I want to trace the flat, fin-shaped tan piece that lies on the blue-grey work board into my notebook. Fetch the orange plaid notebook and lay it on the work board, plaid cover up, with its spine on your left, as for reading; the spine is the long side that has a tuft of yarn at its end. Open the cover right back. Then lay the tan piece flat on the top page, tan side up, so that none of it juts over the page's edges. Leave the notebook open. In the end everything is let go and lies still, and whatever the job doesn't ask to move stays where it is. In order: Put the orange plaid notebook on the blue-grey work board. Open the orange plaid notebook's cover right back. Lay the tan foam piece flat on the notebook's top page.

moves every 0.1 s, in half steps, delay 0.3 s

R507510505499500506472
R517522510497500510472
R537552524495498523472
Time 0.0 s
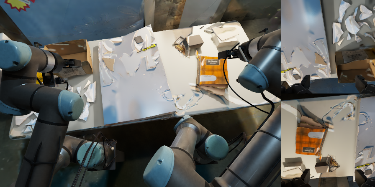C566 R597642358498588548400501494088 L417643346498587549400501494088

R558580535491496537490
R582612548486496553483
R601634559483496564500
R614650567481496572500
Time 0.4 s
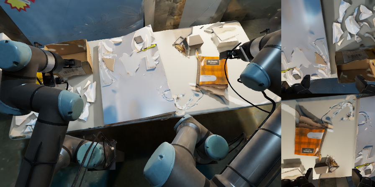C566 R600646359493588546400495494064 L417643346498587549400501494088

R621660570481496576500
R627662573481494578500
R629664573480494580500
R629666575480494580500
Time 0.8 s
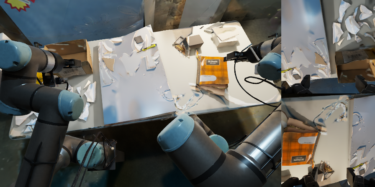C566 R612662367468586539405468493060 L417643346498587549400501494088

R631666575480496580500
R631668575480496580500
R631668575480496580500
R631668575480496580500
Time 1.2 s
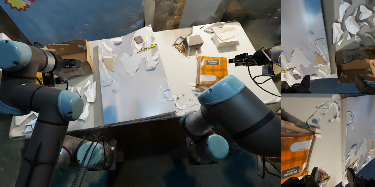C566 R627682375440574531421439495060 L417643346498587549400501494088

R631670575480494580500
R625668575481494578500
R619666572481494576500
R596658560483496564500
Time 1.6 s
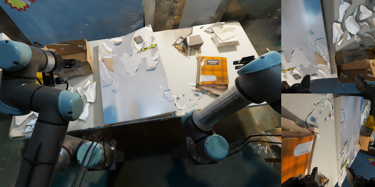C566 R643701385418553524446416500060 L417643346498587549400501494088

R575652551486498553500
R545634535491498535500
R523618524495500523500
R508590513496500514500
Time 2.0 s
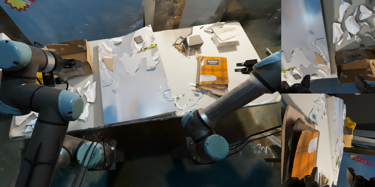C566 R656720393406528518473404506060 L417643346498587549400501494088

R499568508497500506500
R497544506
R497528504
R497516504
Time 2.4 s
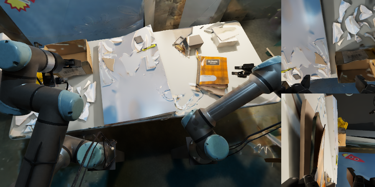C566 R659733395403519518482402508060 L417643346498587549400501494088

R498510502
R498506502
R498504502
hold
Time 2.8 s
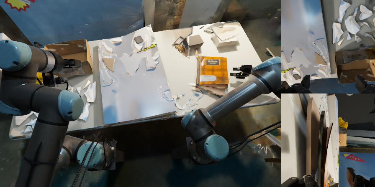C566 R659736396404520517482402509060 L417643346498587549400501494088

hold
hold
hold
hold
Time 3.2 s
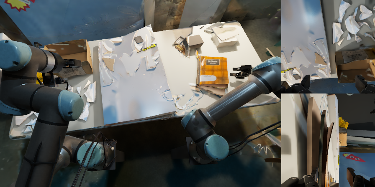C566 R659737396403519518482402509060 L417643346498587549400501494087

hold
R498500500
R496502501
R489506505
R483508506
R473510508502498500500
R464510511
R458508510
R456506510
R462504509
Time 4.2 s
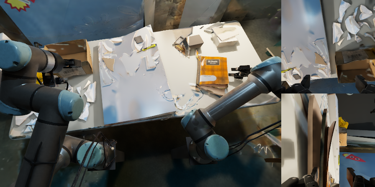C566 R656738397403519517482402509060 L417643346498587549400501494087

R471502508
R481500505
R489500505
R496498501500500500460
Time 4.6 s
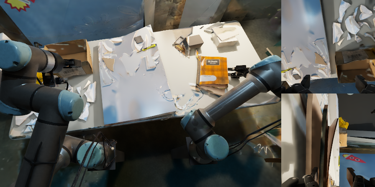C566 R651740398403519517482402508060 L417643346498587549400501494087

R498498502500500500460
R500496500500500500460
hold
R500496500500500500460
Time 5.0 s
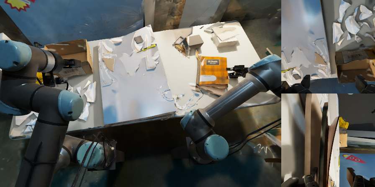C566 R650740398403519517483402508060 L417643346498587549400501494087

R500496500500500500464
R500498500500500500478
R500498500500500500480
R500500500500500500481
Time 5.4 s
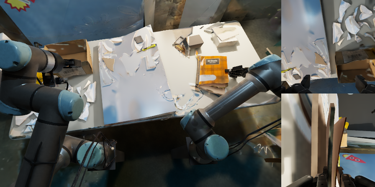C566 R650740398403519517483402508020 L417643346498587549400501494087

R500500500500500500481
R500500500500500500481
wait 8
R500490500
R500478500
R500448500504500499490
R500420500
R500396500508502497490
R500382500508502497490
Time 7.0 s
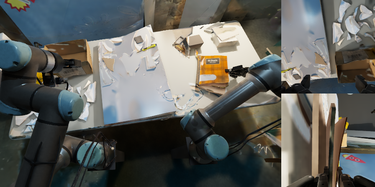C566 R650738398403519517483402508019 L417643346498587549400501494087

R500396500508502499490
R502412500506502499490
R502440500
R502464500
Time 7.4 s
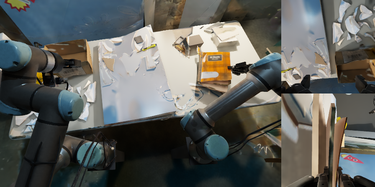C566 R650726398403519518482402505019 L417643346498587549400501494087

R502480500
R502490500
R502494500
R502496500
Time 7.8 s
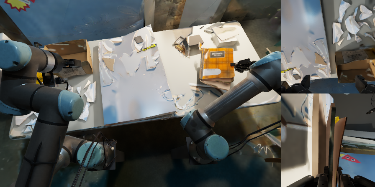C566 R649719398404519518482402504019 L417643346498587549400501494087

hold
hold
hold
hold
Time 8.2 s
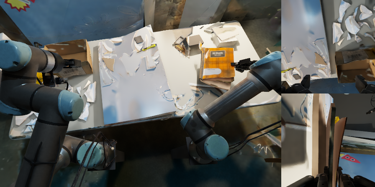C566 R650718398404519519482402504019 L417643346498587549400501494087

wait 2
R486496496
R473492494500496500490
R434484484500494500490
R397476475500490500490
R354474465500488500490
R320472456500486500490
R297480448500484500490
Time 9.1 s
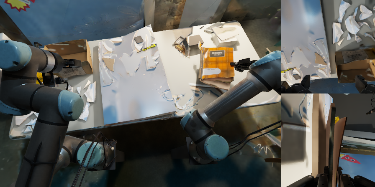C566 R645717397403519518481402503019 L417643346498587549400501494087

R281486446500484500490
R274492443498482500490
R270496442498482500490
R268500440498482498490
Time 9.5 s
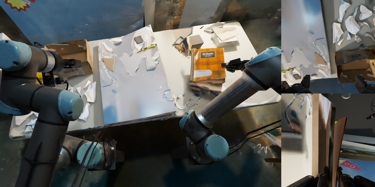C566 R624713392403519512481402502019 L417643346498587549400501494087

R268500440500482498490
R268504440500482498490
R270506440500482500490
R270510440500482500490
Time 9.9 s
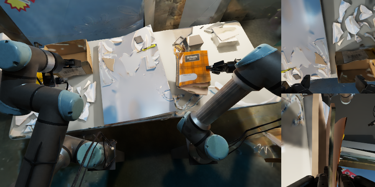C566 R597713386402520504480402501019 L417643346498587549400501494087

R270514440498482500490
R270524440496482499490
R272532441494482497490
R288544443490484497490
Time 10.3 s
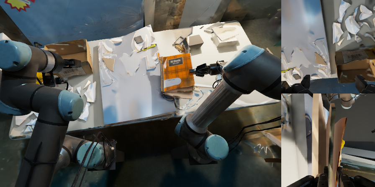C566 R569713379402520497480402499019 L417643346498587549400501494087

R304552447486484496490
R343558455486488496490
R378562464486490496490
R419560474490494499490
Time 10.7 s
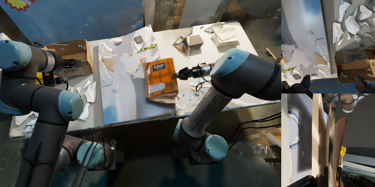C566 R543717373403521490479402500019 L417643346498587549400501494087

R450556483494496499490
R473546490
R487536494
R493526495
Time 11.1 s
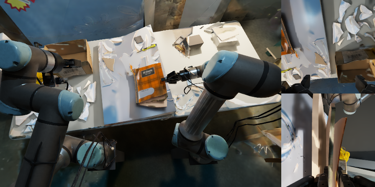C566 R529724370404522485477403504019 L417643346498587549400501494087

R495516495
R497510495
R497506495
R499506496
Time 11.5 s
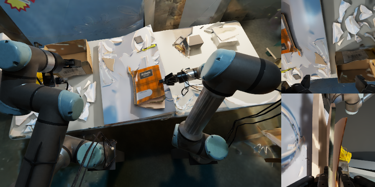C566 R528728369404522485477403504019 L417643346498587549400501494087

R499504496
R498504498
hold
hold
hold
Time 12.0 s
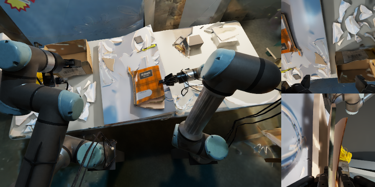C566 R528728369404522485477403504019 L417643346498587549400501494087

R500500500500500500536
R500500500500500500536
R500498500500500500536
R500498500500500500536
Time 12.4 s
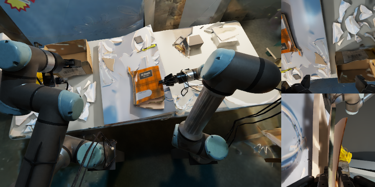C566 R528729369404522484477403504019 L417643346498587549400501494087

R500498500500500500530
R500498500500500500515
hold
hold
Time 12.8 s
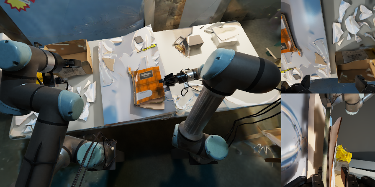C566 R528729369404522484477403504052 L417643346498587549400501494087

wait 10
R502500500 L485498504
R504500501 L471494508
R514496502 L430488522
R526494504 L394480533
R544488504 L365474541
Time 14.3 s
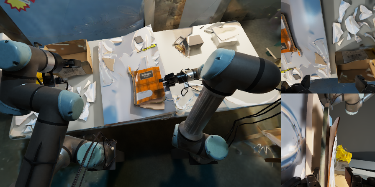C566 R527728369404522484477403504054 L416643347498587549400501494087

R560484503 L344472546
R569480482499500496471 L360474542
R574478462497500492471 L382478535
R569476427496500485471 L420484523
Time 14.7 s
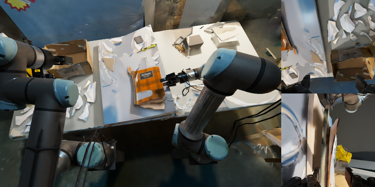C566 R531728369404522484477403505054 L404640351498587548400501494087

R562476396495500481490 L449490515
R553476382495500479482 L473494508
R546480377495500479500 L485496504
R535484396496500483500 L494498501
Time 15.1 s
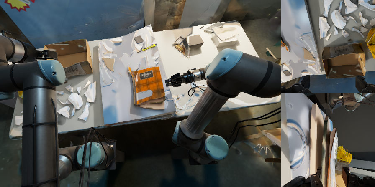C566 R540725364405525484473404506030 L391638354498587549400501494087

R526488415498500488500
R516492444497500492500
R509496465
R505498480
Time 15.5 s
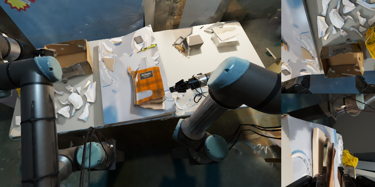C566 R545722350407533483466406507025 L389638355498587549400501494087

R501500490
R501500496
hold
hold
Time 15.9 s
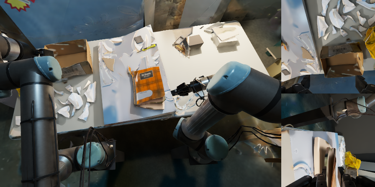C566 R546722346408535483464407508025 L389638355498587549400501494087

hold
R488500498
R478500497
R454500493
R435500491
R429500490
R427500489
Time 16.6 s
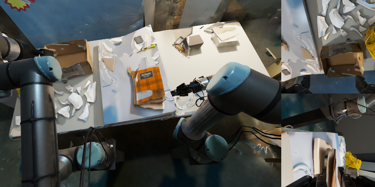C566 R545722345408535483464407508025 L389637355498587549400501494087

R439500491
R451500493
R468500495
R480500499
